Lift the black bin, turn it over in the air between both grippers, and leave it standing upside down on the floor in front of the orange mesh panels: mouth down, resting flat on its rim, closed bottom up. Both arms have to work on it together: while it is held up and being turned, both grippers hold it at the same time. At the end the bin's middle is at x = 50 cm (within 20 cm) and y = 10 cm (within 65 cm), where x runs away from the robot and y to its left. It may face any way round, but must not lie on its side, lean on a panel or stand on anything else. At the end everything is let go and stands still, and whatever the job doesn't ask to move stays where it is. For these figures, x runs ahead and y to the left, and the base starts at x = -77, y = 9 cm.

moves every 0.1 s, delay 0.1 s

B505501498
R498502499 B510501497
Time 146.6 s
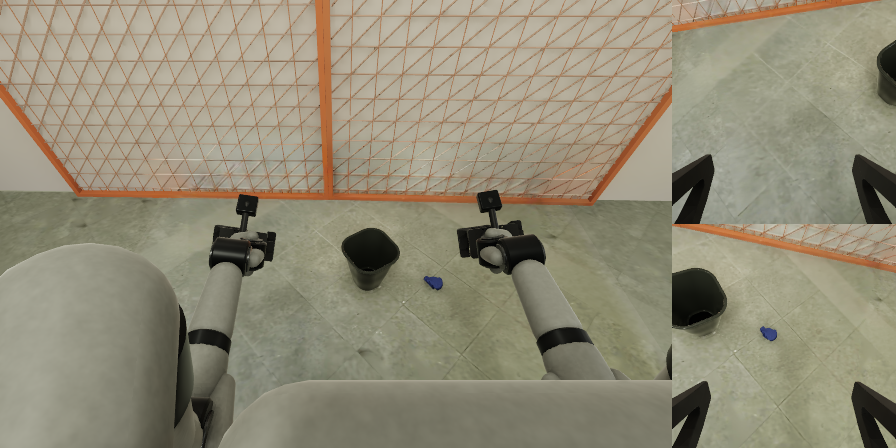C547 R585655388515565574597478499089e572602272 L441657388487567573598520499089e453603272

R498502499 B515502497
R499501499 B518503496
B519503496
B519504496
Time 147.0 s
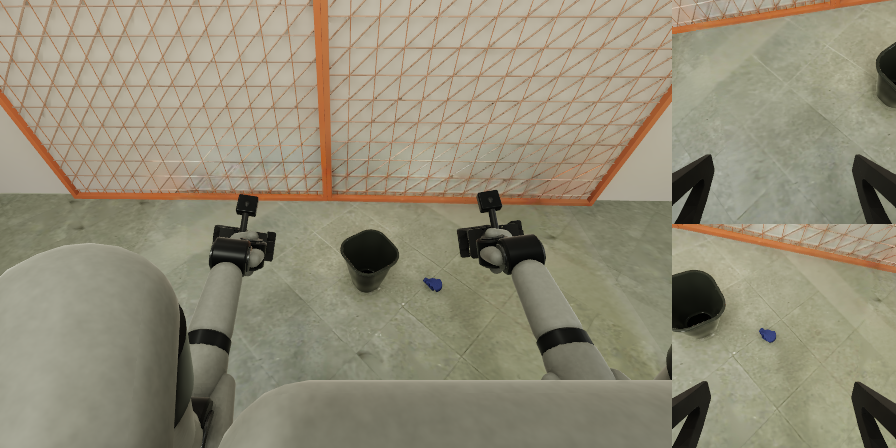C547 R585655388515565574597478499089e572602271 L441657388487567573598520499089e453603271

B519504496
B519504496
B519504496
B519504497
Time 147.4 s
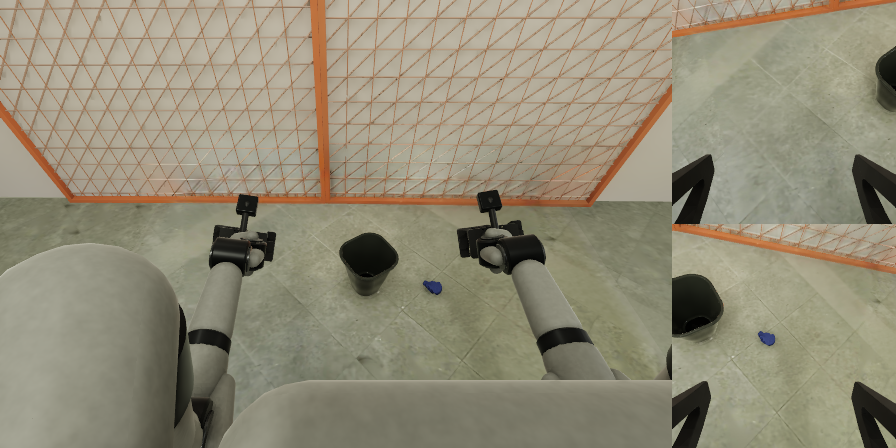C547 R585655388515565574597478499089e572602271 L441657388487567573598520499089e453603271

B519504497
B519503496
B519503496
B519503496
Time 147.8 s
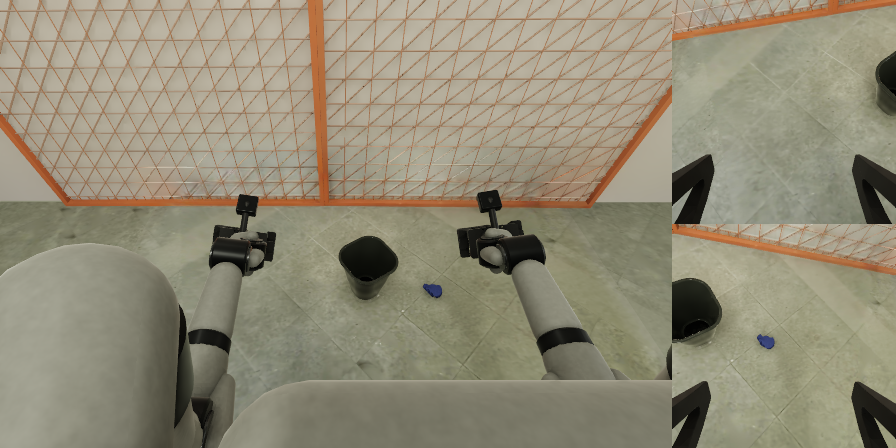C547 R585655388515565574597478499089e572602271 L441657388487567573598520499089e453603271

B519504496
B519504496
B519504496
B519504496
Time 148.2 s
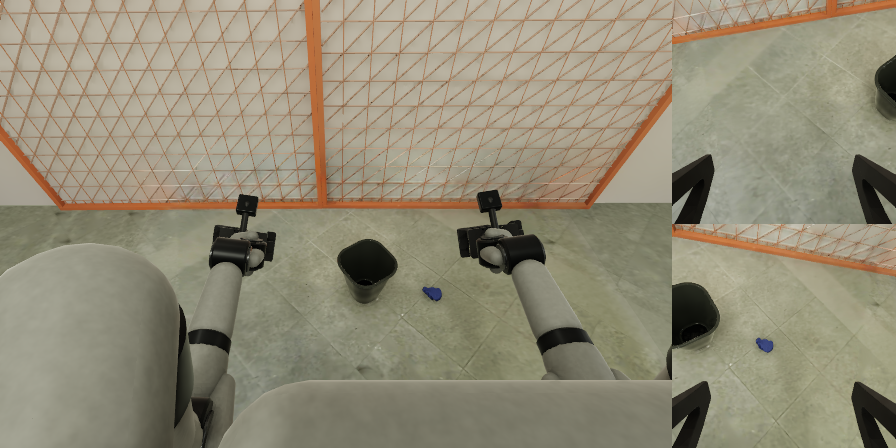C547 R585655388515565574597478499089e572602271 L441657388487567573598520499089e453603271

B519504496
B519504496
B519504496
B519504497
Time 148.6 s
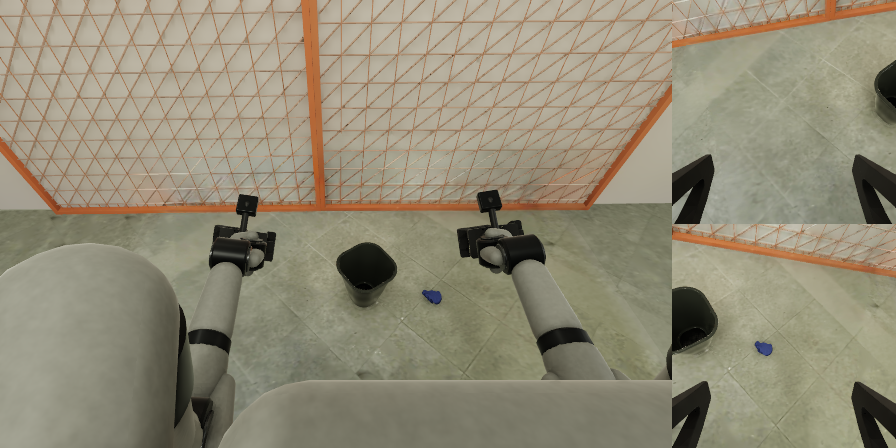C547 R585655388515565574597478499089e572602271 L441657388487567573598520499089e453603271

B519504497
B519504496
B519504496
B519504496
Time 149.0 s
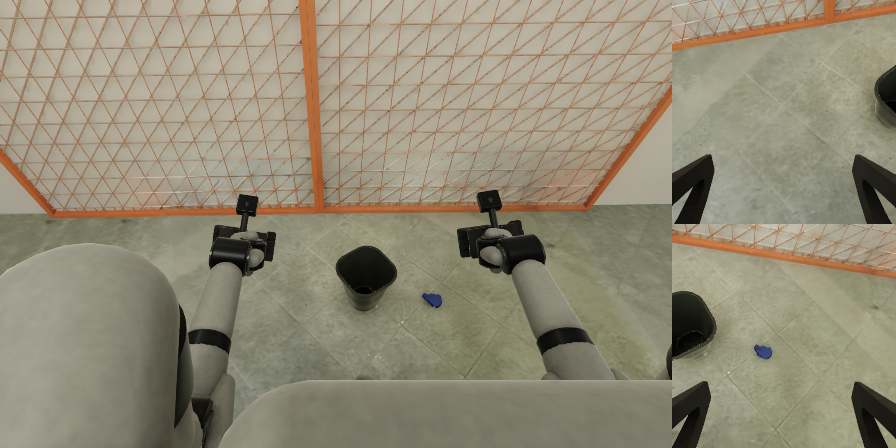C547 R585655388515565574597478499089e572602271 L441657388487567573598520499089e453603271

B519503496
B519503496
B519503496
B519504496
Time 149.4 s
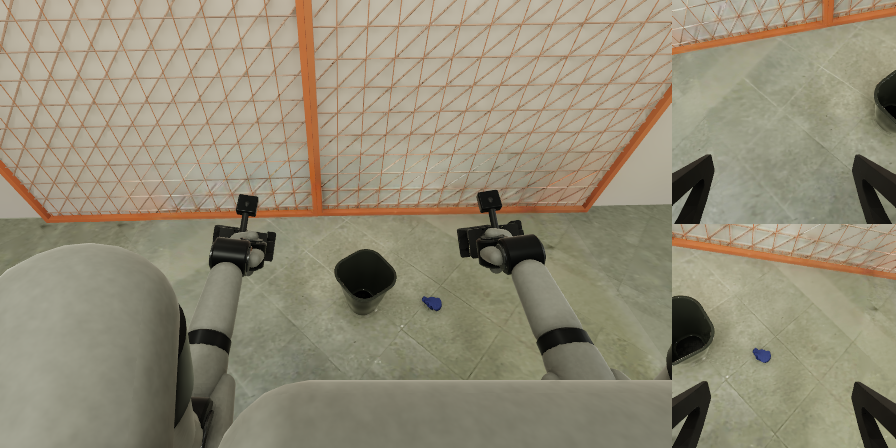C547 R585655388515565574597478499089e572602271 L441657388487567573598520499089e453603271

B519504496
B519504497
B519504497
B519504496
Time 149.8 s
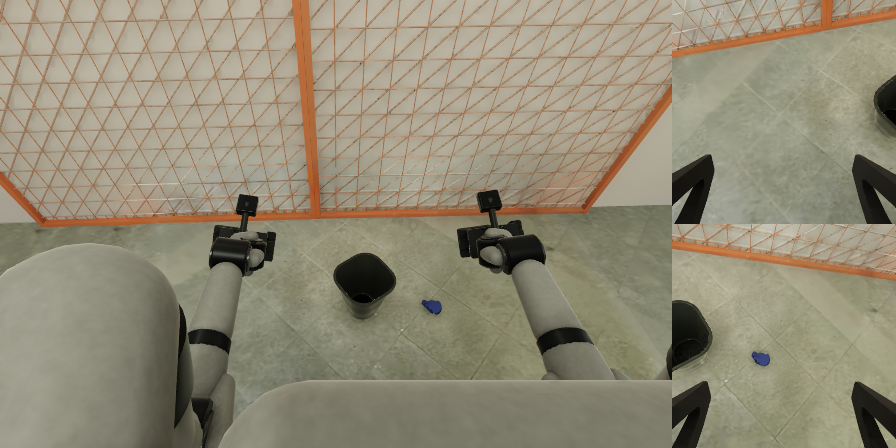C547 R585655388515565574597478499089e572602271 L441657388487567573598520499089e453603271

B519504496
B519504496
B519504496
B519504496
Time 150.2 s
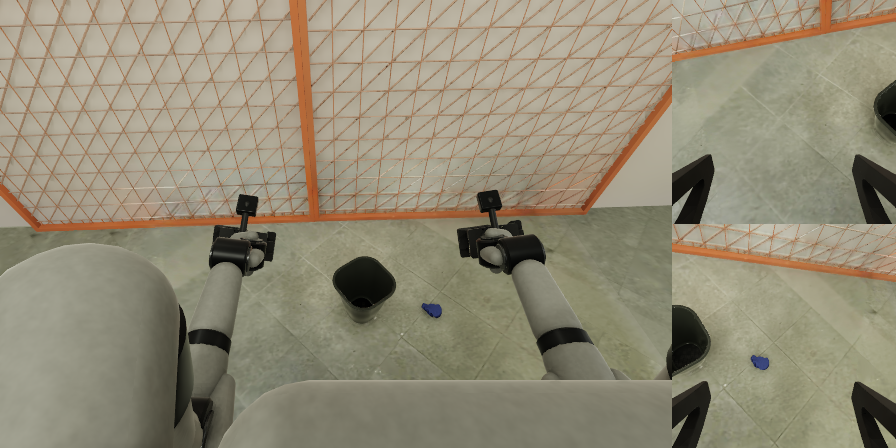C547 R585655388515565574597478499089e572602271 L441657388487567573598520499089e453603271

B519504496
B518504496
B518504496
B518504496
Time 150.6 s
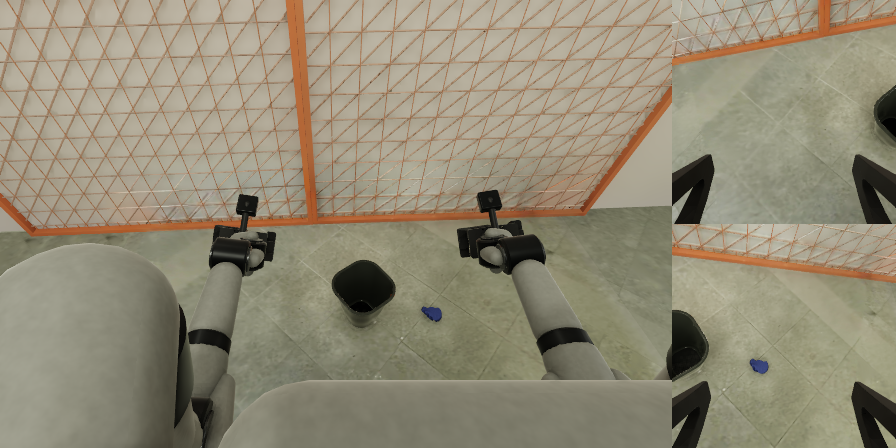C547 R585655388515565574597478499089e572602271 L441657388487567573598520499089e453603271

B519503496
B519503497
B519504497
B519504496
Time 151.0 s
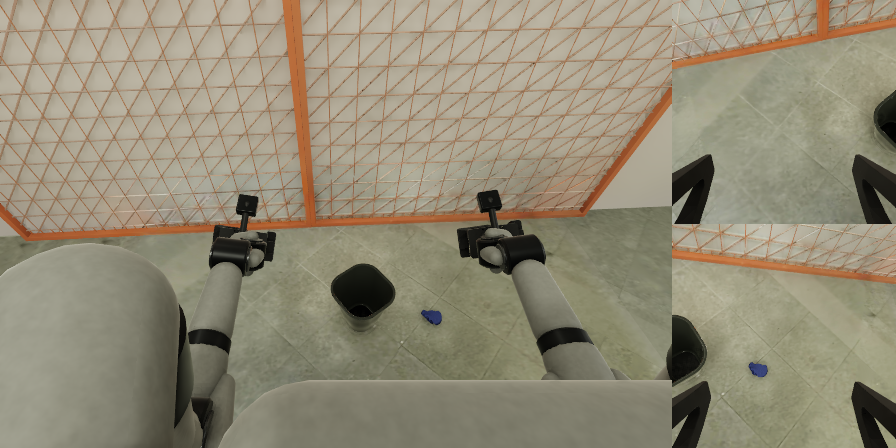C547 R585655388515565574597478499089e572602271 L441657388487567573598520499089e453603271

B519504496
B519504496
B519504496
B519504496
